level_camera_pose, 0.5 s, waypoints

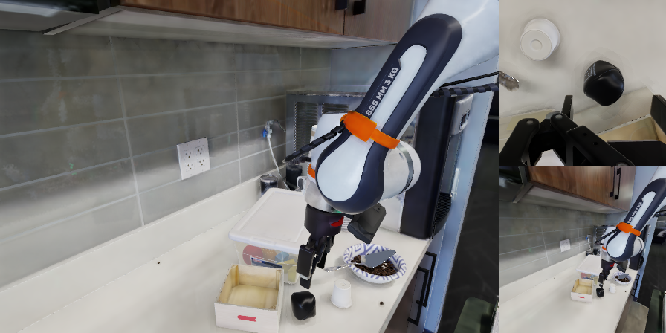R 119 417 503, -11 99 0, -56 -6 -83, 75. Camera 526, -1 32 95, 100 4 0
R530604376489599500444494417075

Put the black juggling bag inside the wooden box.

R527606377488599501444494417075
